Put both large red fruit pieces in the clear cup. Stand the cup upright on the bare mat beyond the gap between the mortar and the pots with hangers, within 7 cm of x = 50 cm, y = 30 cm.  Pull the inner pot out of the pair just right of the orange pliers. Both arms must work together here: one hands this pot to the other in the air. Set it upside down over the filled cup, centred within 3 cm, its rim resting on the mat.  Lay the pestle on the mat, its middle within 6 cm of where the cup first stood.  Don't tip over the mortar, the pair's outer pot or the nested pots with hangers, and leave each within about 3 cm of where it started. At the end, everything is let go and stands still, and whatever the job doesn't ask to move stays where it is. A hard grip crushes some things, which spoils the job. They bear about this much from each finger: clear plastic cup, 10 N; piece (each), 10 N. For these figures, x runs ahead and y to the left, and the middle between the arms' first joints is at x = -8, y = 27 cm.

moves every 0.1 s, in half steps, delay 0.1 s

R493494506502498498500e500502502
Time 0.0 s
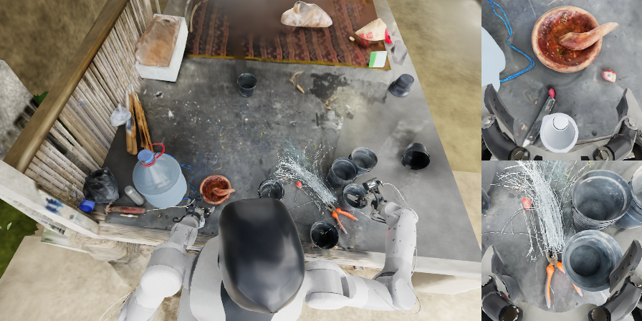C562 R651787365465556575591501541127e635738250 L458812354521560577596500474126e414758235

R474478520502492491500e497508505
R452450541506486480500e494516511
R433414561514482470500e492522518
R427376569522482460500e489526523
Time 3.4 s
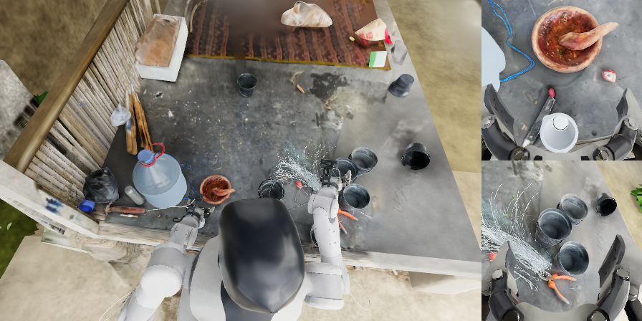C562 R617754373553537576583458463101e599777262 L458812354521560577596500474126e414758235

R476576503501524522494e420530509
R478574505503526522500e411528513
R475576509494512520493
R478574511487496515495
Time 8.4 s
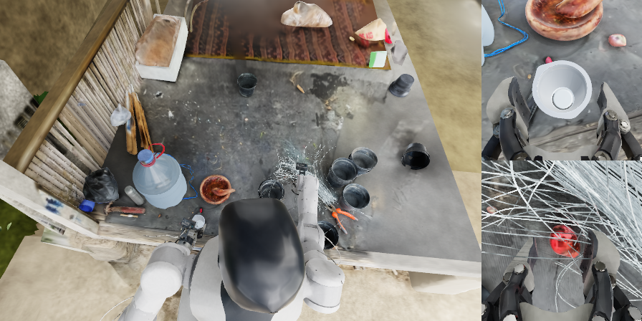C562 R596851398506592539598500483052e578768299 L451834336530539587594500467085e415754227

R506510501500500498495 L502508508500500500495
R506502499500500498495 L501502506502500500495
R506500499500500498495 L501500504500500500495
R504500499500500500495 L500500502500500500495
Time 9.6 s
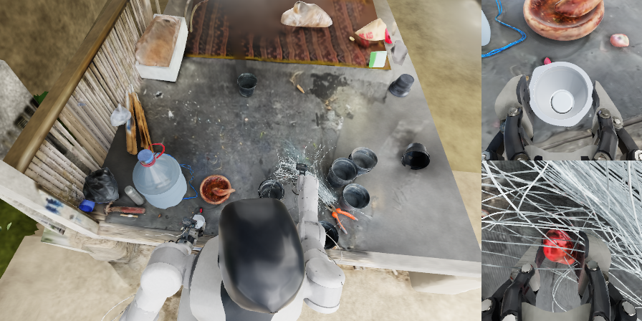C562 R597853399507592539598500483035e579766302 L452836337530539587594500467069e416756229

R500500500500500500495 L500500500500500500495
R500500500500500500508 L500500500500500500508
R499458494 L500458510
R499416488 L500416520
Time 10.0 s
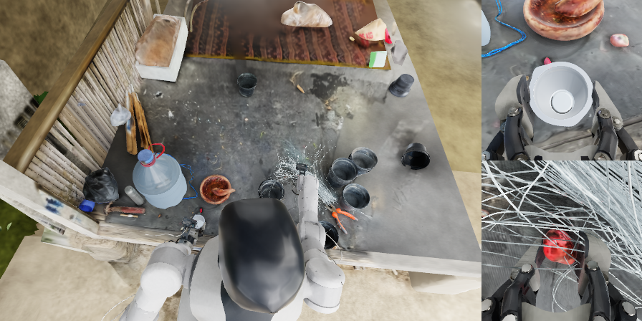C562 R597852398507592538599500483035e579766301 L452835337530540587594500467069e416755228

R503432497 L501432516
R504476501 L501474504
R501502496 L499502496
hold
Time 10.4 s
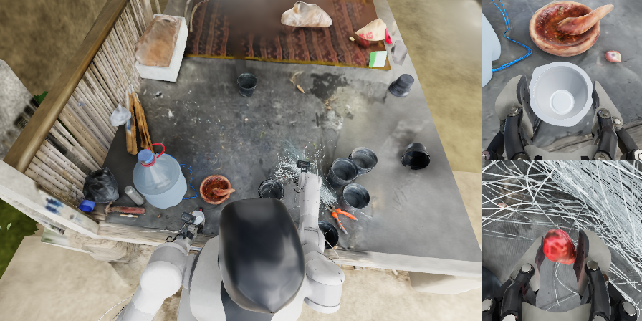C562 R597843397507592539599500483035e578771295 L452825340531539587594500467069e413752226

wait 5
R500454490509498496500 L524464515504508501500
R499408478519496492500 L545428529507516505500
R500386473527494490500 L559406538511522504500
R500386469527494490500 L561406538513522503500
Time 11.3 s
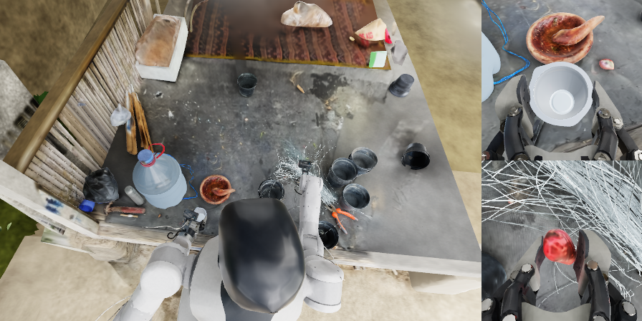C562 R597831394509588546599498484035e578775288 L457817343535538586592503461069e411751227

R500386469524494489500 L562406540513522503500
R498384470524494489500 L562404540511522504500
R500384471526494488500 L562404540511522506500
R500384469526494488500 L562402540513522505500
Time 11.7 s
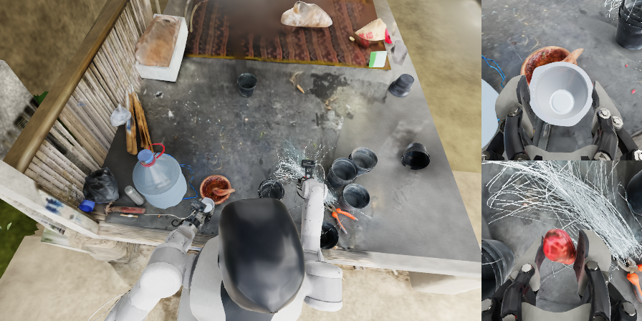C562 R596808388513578561599494488035e578781275 L468800350546534582585509448069e407752232

R500386469523494491500 L562402540513522503500
R500384469523494491500 L562404540513522503500
R498382474525496491500 L561404538513522503500
R495382475525496491500e525498482 L561402538513522503500
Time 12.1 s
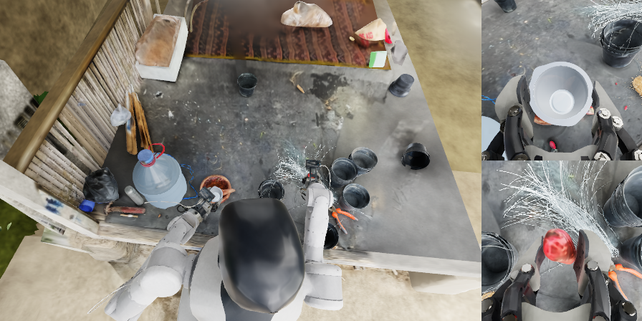C562 R596785382515567573599489490035e580782268 L480783357557530577576516437069e404755242

R491384477523492491500e530496489 L559402538513522505500
R490384480522492489500 L560402540513522505500
R488396484521480493500 L560402540513522505500
R487408488520468500500 L559400538513522505500
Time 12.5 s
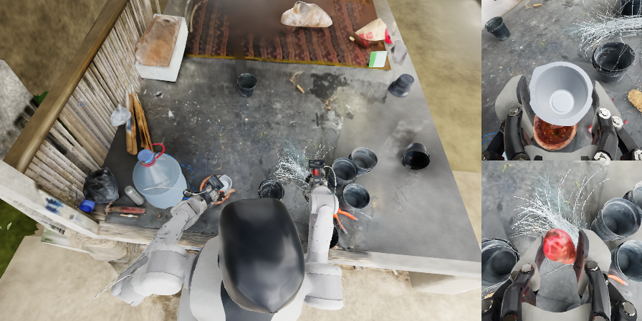C562 R594763378513554583599485495035e585781266 L491765365567528569565524428069e404759258

R498416490518468500500 L559400538513522503500
R498418492518468500500e566478502 L560402540513522503500
R495416495516468501500e579470504 L560404540513520505500
R495416495516468499500 L560404540513520505500
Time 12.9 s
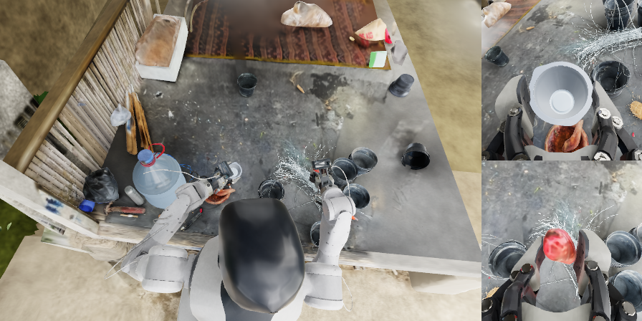C562 R590746376489543590597487518035e593778267 L502747372575526560553531421069e408761279

R491414498518468500500 L563406538511518504500
R491414498517468503500e570456512 L563408538511518504500
R485416499515468503500e582446509 L570410532511520504500
R484424499512470499500 L573412534511520504500
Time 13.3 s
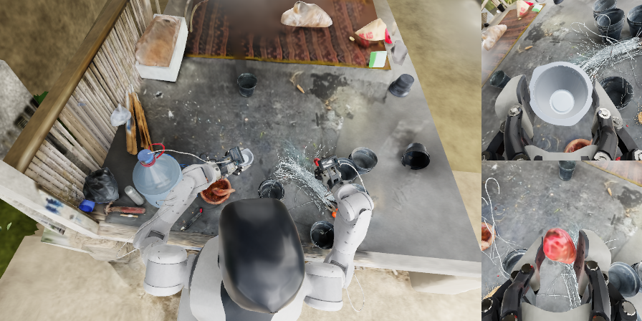C562 R586731374468533589591485538035e604773269 L513732378581525553542537417069e415758298

R478442501497482505500 L569428526511518506500
R476458503482494510500e561434528 L563444519511514506500
R474462502477496509500e568424520 L560454514509514504500
R474470502477498507500 L566464510510510508500
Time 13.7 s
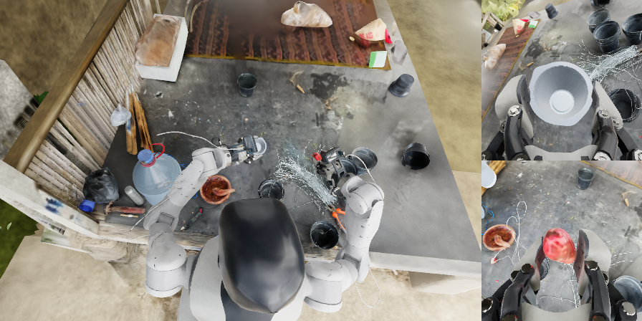C562 R581718374454534582586493551034e617760275 L527717383587524544530545416069e426750315

R468470503477498509500 L569468508512506510500
R466468503479496509500e532432534 L572472501512504510500
R466466503479496509500e535426529 L573484497512500510500
R472470504477498507500 L576496492512498510500
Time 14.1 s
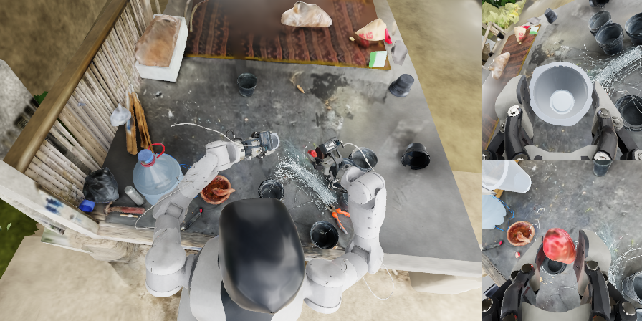C562 R574712374449543574584508553034e624748282 L540712385586526544525553419069e435744323

R470472504479498509500 L573502486510500510500
R478476505487498507500e510456518 L549500490506500507500
R480480502491498504500e516454507 L540500494505500505500
R488486503488500503500 L536502496505498505500
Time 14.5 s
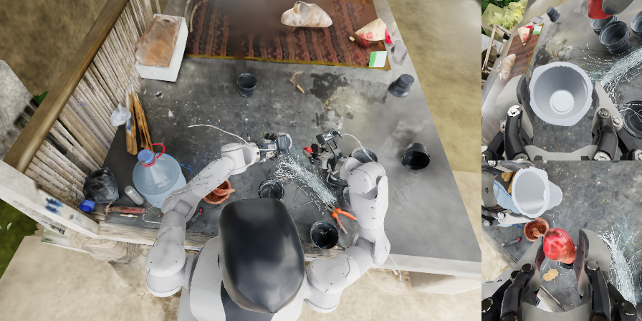C562 R569708374445550567583519553034e626738288 L551712384584528547523560423069e444742326

R484486503489500504500 L537502492
R486486503493500504500e508468507 L531500493503500503500
R488490503495498503500e515466495 L524500497505500503500
R497494503494500501500 L520500496
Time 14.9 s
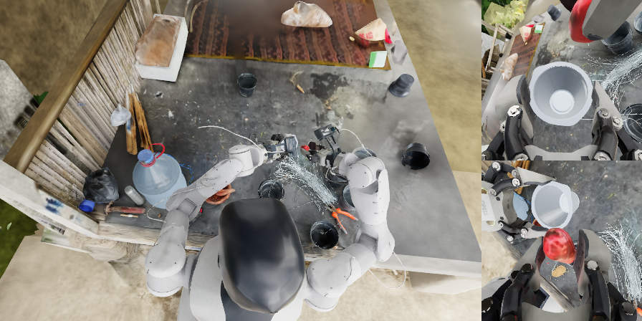C562 R565705374443553564582525552034e627733290 L557713383583529548522562425069e448741327

R497494503 L518500496502500502500
R494492501497500503500e509474496 L518498496
R492494502495500503500e512470491 L518498496502500502500
R499496504 L518500498
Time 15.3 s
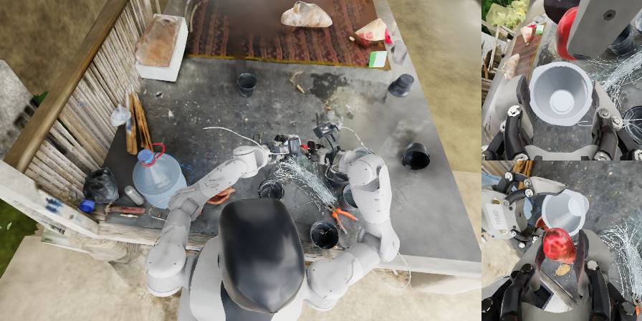C562 R564704374442554561581528551034e629728289 L560713383582529549522563426069e450740327

R497496503498500500500 L512500497
L506498499
Re507486494 L504498499
Re507486492 L504498499
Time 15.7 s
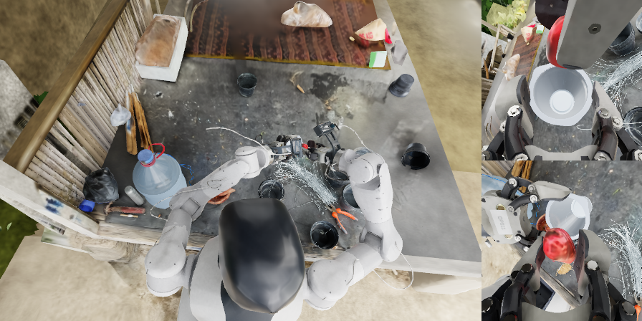C562 R564704374442554561581529551034e630726289 L562713383582530549521564426069e451740327

R505500503 L503498497
L502498498
hold
hold
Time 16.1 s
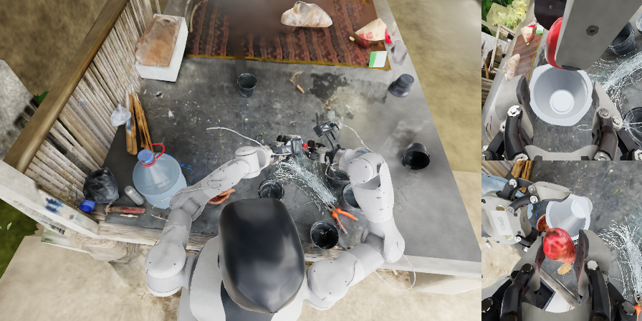C562 R564704374442555561581529551034e630725288 L562713383582530549521564426069e451740327

hold
hold
hold
hold
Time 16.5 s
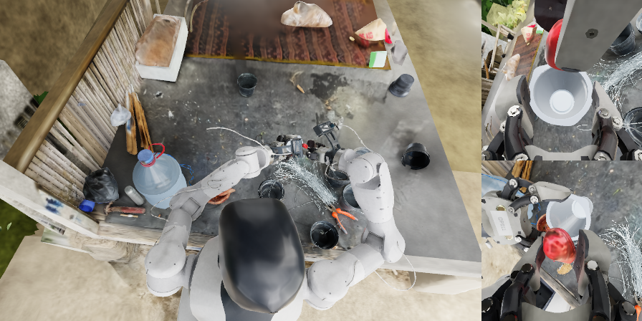C562 R564704374442555561581529551034e630725289 L562713382582529549521564426069e451740327

R487508515
R474518530
R466522532
R469520529e493488516
R478512521e499482506
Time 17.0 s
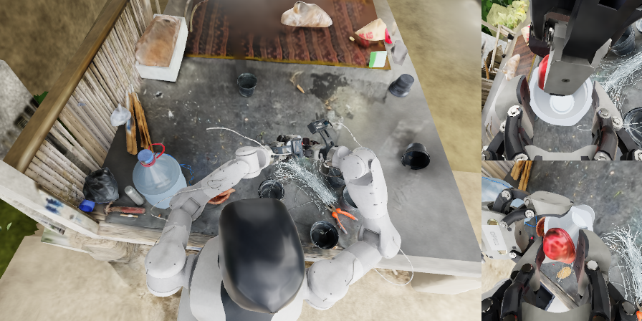C562 R559706379442554561581529551034e628725292 L562713382582529549521564426069e451740327

R488510513
R497504505500500500514
R498502500500500500509
R498502500500500500505
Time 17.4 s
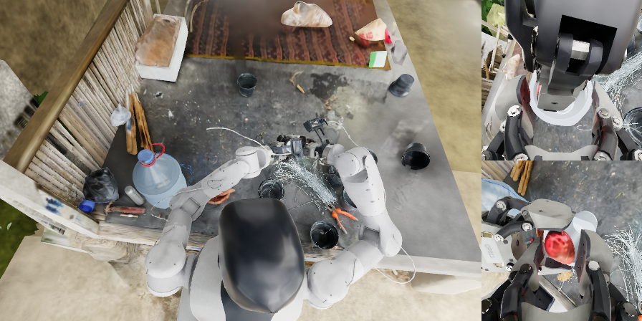C562 R557708382442554561581529551041e628723292 L562713382582529549521564426069e451740327

hold
hold
hold
R510484488
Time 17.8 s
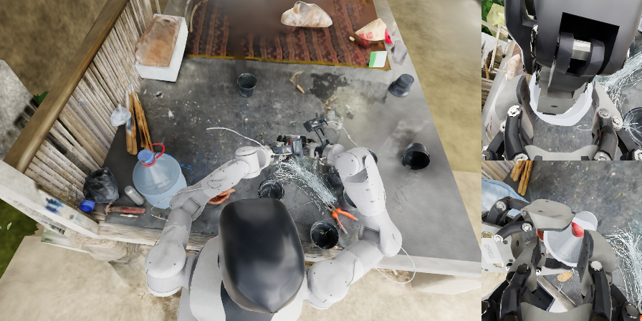C562 R557708382442554561581530551044e628723292 L562713382582529549521564426069e451740327

R521468475
R530456469
R532458469e519468473
R519474482e514474481
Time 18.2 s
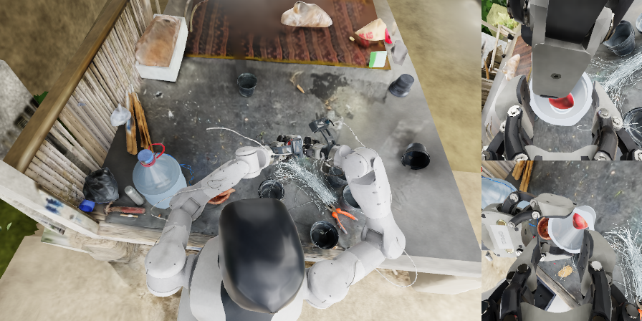C562 R560704378442555560581530551044e629722290 L562713382582529549521564426069e451740327

R509490496
hold
hold
hold
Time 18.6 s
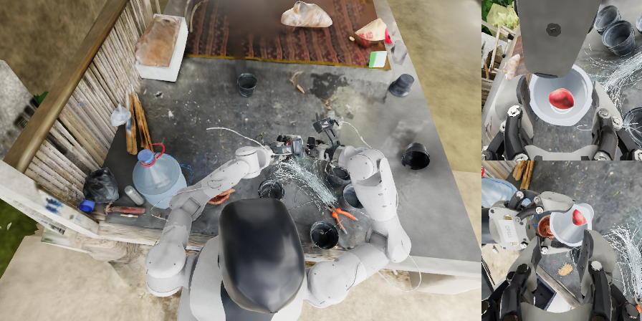C562 R563700376442554561581530551044e632719287 L562713382582529549521564426069e451740328

R515514505 L483500524500498500500
R531528510502504500500 L463502547498496498500
R539538512502506500500 L446504565496492499500
R526528507 L461504547498494498500
R526528507502504500500 L467506546495492497500
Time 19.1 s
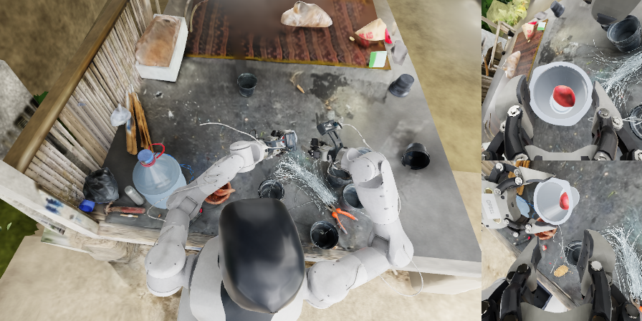C562 R568705377443554563582528550044e633720283 L556713390581529550523563426069e448739328

R531532510e513500466 L463510555492488493500
R537540510502504500500 L453514569491486494500
R526530509 L467514548493490495500
R530532508502504498500 L468524542491486494500
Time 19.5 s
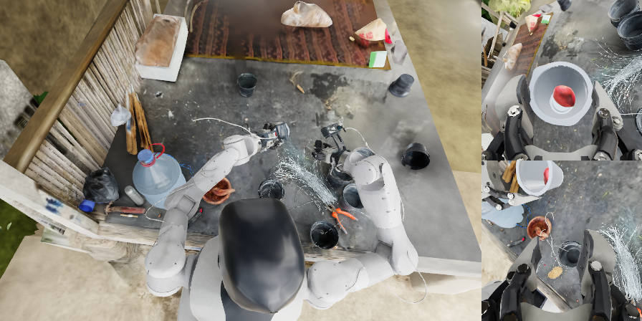C562 R573710379445552565583527549044e635721278 L550714399579529554530559425069e446739328

R537538512504504499500 L465536544487480488500
R541542512502506500500 L461542545485480489500
R544548513502506500500 L464554532486482491500
R550552514503506497500 L465560526488482490500
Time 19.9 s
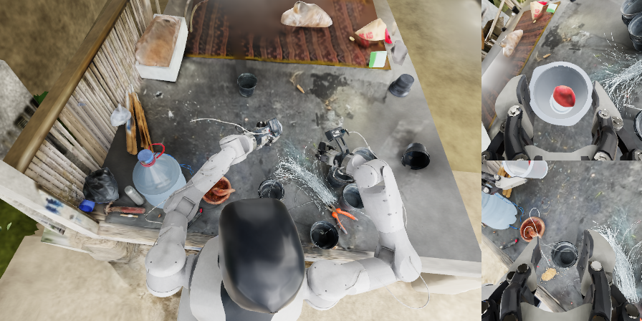C562 R580717381447550568584525548044e637722272 L543720407574528561543550425069e445743326

R541544510500506498500 L473552518491488494500
R539544510500506500500 L476552511491490496500
R546548515504506499500 L474558512492488493500
R541544512 L479552509493490495500
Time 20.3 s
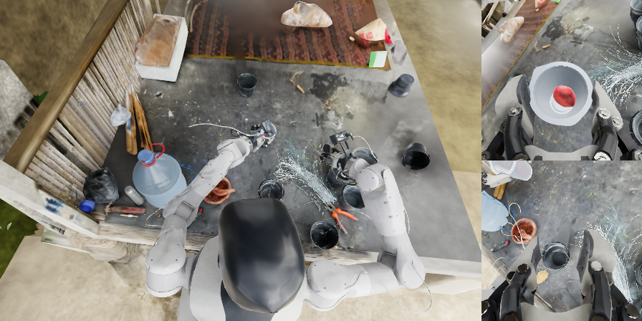C562 R588725384449549571586524545044e638722267 L538730411570528566552543426069e444748322

R541544510502504498495 L480554504493492495500
R546548515506506499495 L478558505493490495500
R541544510502506500500 L480554502493492497500
R538546506500504500500 L484554499493492497500
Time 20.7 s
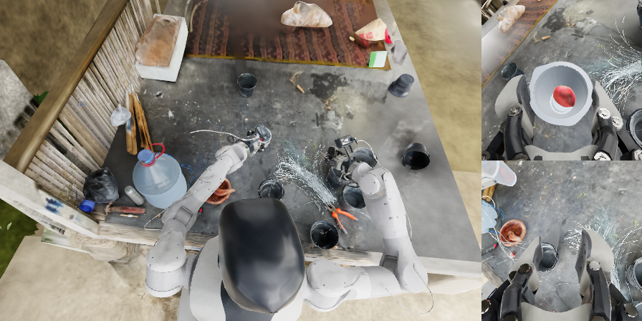C562 R595732386452547574587521544040e639722263 L535739412567528569557539428069e442752318

R547548508504506499500 L482562500493490495500
R540544506500506498500 L485554499493494497500
R537546502500504498500 L485556497493494497500
R542550505504506499500 L481562498495490495500
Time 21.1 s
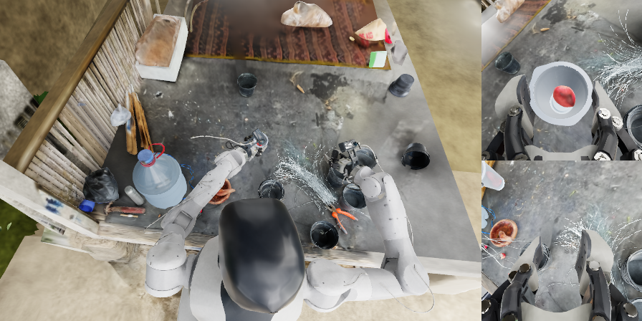C562 R603741388454545576589520541039e639722261 L532750411564529571562534429069e441757313

R535544503502506498500 L483554497493492497500
R532546497 L485558495491492498500
R540548497502504498500 L481564498493488495500
R536544498497506497500 L485554497493492497500
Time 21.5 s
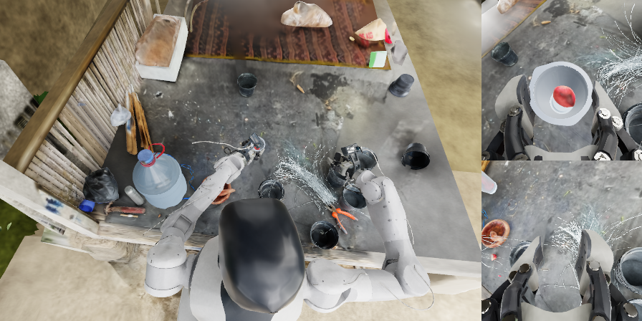C562 R608747388455543578589519541039e639722260 L530757411562529573567530432069e440760309

R532544495495504495500 L489556494491492496500
R536550494492502493500 L485562495492490493500
R528540496493502495500 L485556497493492495500
R527540494490502492500 L485556497491492496500
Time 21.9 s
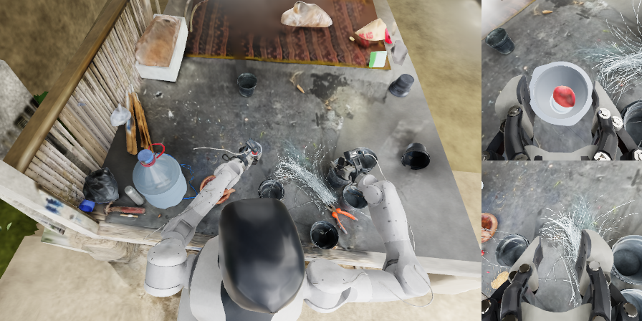C562 R616757387460548578591517537039e639722259 L527770410557531576572524435069e440764304

R533550491487502488500 L483560497492488493500
R525538495490502492500 L485552495493490497500
R523540491490500492500 L485556495491492496500
R530550487488500490500 L483560497491488494500
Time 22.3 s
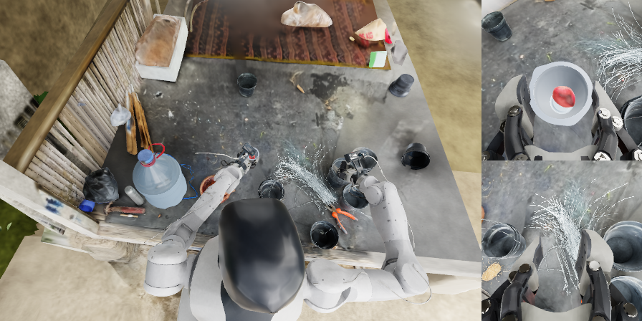C562 R621764386464555576593514535039e639723260 L524779410554532578577519439069e441766300

R525538491491502494500 L485554497491490498500
R522540489490502492495 L487554495493492495500
R529550484487502488495 L483560497492490493500
R521540485490502492500 L483556496491492498500
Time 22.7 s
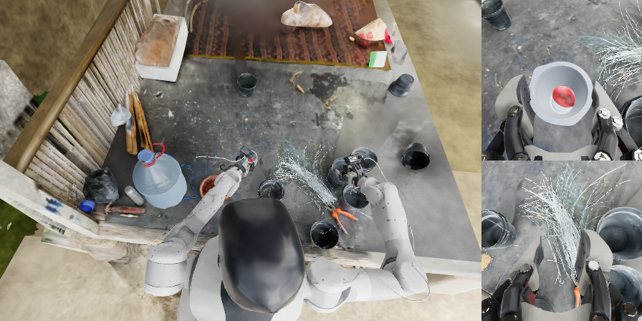C562 R627773383468563571594510533037e639723261 L522788410550533580581513443069e442767297

R521540485491500494500 L485554495493490495500
R528550480486500491500 L481560498492488493500
R523542485488502492500 L484556493491492496500
R519540486490502492500 L483554496493490495500
